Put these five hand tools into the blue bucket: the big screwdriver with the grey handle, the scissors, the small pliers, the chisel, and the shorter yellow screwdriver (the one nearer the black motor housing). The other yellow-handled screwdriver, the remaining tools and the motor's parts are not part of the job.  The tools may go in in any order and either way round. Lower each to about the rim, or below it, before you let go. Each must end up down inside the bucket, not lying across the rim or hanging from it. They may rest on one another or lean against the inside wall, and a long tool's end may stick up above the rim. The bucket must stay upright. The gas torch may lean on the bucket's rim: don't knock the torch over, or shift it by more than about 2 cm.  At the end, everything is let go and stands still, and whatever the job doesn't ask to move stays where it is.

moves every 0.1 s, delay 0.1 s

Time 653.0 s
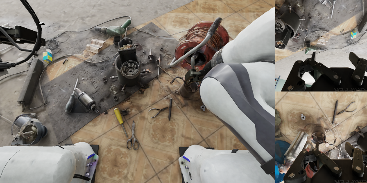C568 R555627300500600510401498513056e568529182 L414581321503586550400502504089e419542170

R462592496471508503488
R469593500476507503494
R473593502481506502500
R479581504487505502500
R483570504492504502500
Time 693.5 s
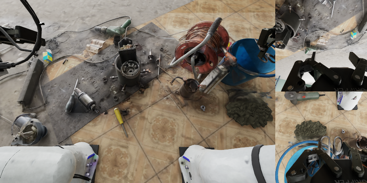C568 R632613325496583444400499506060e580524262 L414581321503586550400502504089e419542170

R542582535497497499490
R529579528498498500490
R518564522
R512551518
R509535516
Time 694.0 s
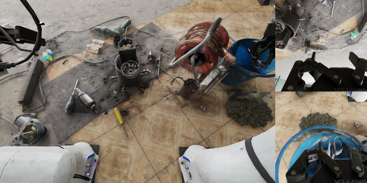C568 R641634330498580440400501505060e584534277 L414581321503586550400502504089e419542170

R508526515
R508521514
R508520514
R507521513
R507522512
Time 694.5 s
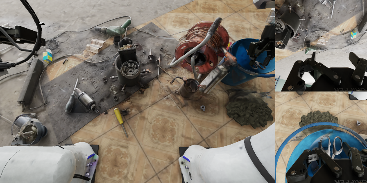C568 R642635332498581441400501505060e585536279 L414581321503586550400502504089e419542170

R507521510
R506518507
R504513504
R501506502
hold
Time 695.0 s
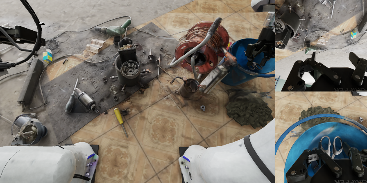C568 R644641334498581441400500504060e587538281 L414581321503586550400502504089e419542170

R498496500
R498494498
R498495497
R497496496
R497496496
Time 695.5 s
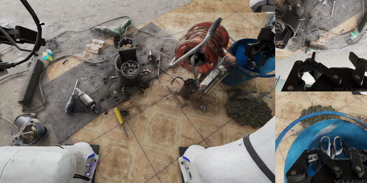C568 R644641335498581441400500503060e587539282 L414581321503586550400502504089e419542170

R497496496
R497496495
R497498496
R498499496
R498501497
R499501498
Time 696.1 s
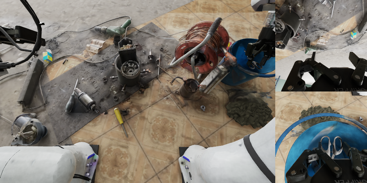C568 R644640334498581441400500504060e587539282 L414581321503586550400502504089e419542170

hold
hold
hold
hold
R500500501500500499524
R501500501500500499524
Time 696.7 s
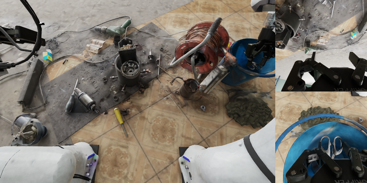C568 R643640334497581441400499504060e587538281 L414581321503586550400502504089e419542170

R501500501500500499524
R501500500500500499518
R502501500500500499505
R502501500
R502501500
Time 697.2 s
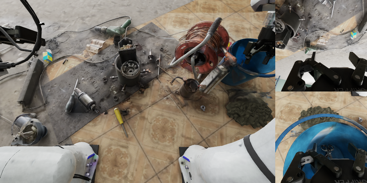C568 R643640334498581441400500504084e587538281 L414581321503586550400502504089e419542170

R502501500
R501502500
hold
hold
hold
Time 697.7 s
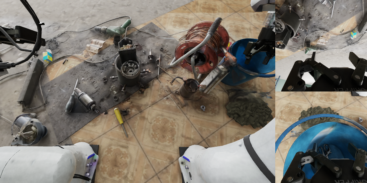C568 R643640334498581441400500504084e586538281 L414581321503586550400502504089e419542170

R500486499
R498470498
R487452493
R476436487
R460437479500499500500
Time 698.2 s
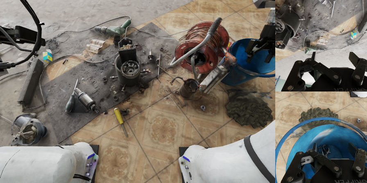C568 R641632334497581442400500504084e584534277 L414581321503586550400502504089e419542170

R447445472501498500500
R431465462502496501500
R420482455503495501500
R414498451504493501500
R413508452506492501500
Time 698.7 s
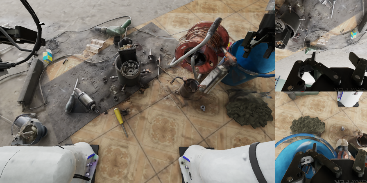C568 R616619325497583444400497501084e577522260 L414581321503586550400502504089e419542170

R415516452508491501500
R416519454509491501500
R417522455511492502495
R416523457511492503495
R415525459512492504488
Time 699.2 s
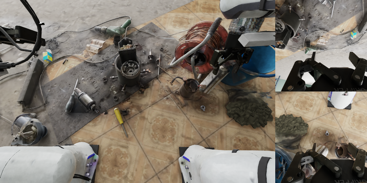C568 R584628311503587451401497489079e571515238 L414581321503586550400502504089e419542170

R416526461511492504492
R415526465511492503485
R415525467511492503491
R415523470511492503485
R415522471511491503493
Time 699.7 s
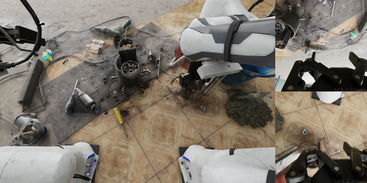C568 R551640298506593463403497476063e569514224 L414581321503586550400502504089e419542170

R415521472510492502490
R414521473509492502500
R414522473508493502500
R413524474507493502500
R412528475505494501500
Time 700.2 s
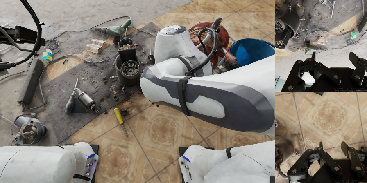C568 R520649288508597477406500465053e565514222 L414581321503586550400502504089e419542170

R410532475503494501500
R407536476500496501500
R403538476498497501500
R409539479496499501500
R416540483496499501500
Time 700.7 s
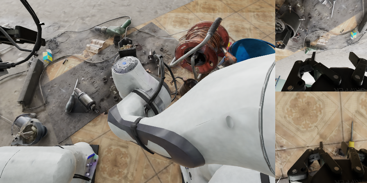C568 R491660277509598484408502460053e555516233 L414581321503586550400502504089e419542170

R436537490496499500500
R452534496497499500500
R468523500
R479513503
R485504504
